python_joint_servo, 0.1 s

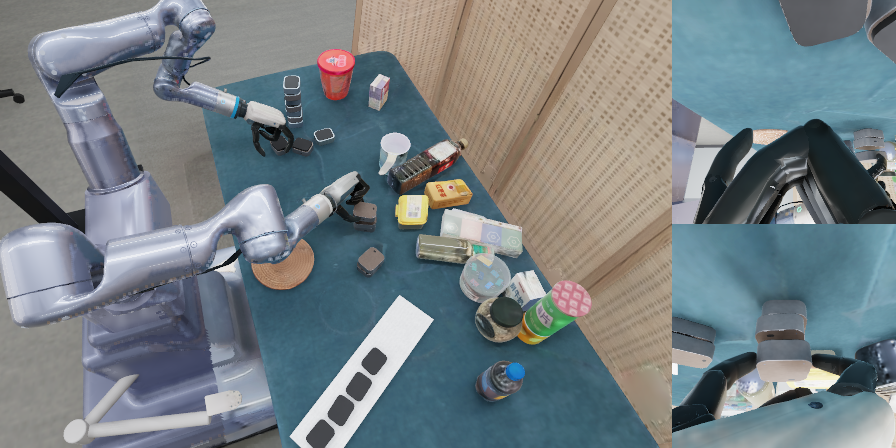R joints 89 -104 -5 -71 -27 55 -75, 491 18 65, 51 -29 -81, 49 87 0, 46, tips 8 92 122, -3 130 144, -13 80 91, -31 83 85, -46 81 73. L joints -64 -84 52 -102 44 95 -39, 334 269 75, -7 -68 -73, 100 -10 0, 55, tips 14 90 123, 31 136 139, 33 73 86, 42 80 64, 58 79 56. Camera 252 -503 907, 17 50 -85, 95 -32 0
right.servo_j([1.554, -1.822, -0.084, -1.235, -0.469, 0.967, -1.306])
right.gripper.move(0.046)
right.move_thumb(0.008, 0.092, 0.122)
right.move_index(-0.003, 0.130, 0.144)
right.move_middle(-0.013, 0.080, 0.091)
right.move_ring(-0.031, 0.083, 0.085)
right.move_little(-0.046, 0.081, 0.073)
left.servo_j([-1.110, -1.472, 0.916, -1.785, 0.770, 1.657, -0.680])
left.gripper.move(0.055)
left.move_thumb(0.014, 0.090, 0.123)
left.move_index(0.031, 0.136, 0.139)
left.move_middle(0.033, 0.073, 0.086)
left.move_ring(0.042, 0.080, 0.064)
left.move_little(0.058, 0.079, 0.056)

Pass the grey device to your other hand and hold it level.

right.servo_j([1.602, -1.693, -0.099, -1.404, -0.452, 0.928, -1.347])
right.gripper.move(0.026)
right.move_index(-0.002, 0.131, 0.144)
left.servo_j([-1.176, -1.480, 0.952, -1.766, 0.851, 1.654, -0.666])
left.gripper.move(0.063)
left.move_thumb(0.014, 0.091, 0.123)
left.move_index(0.031, 0.135, 0.139)
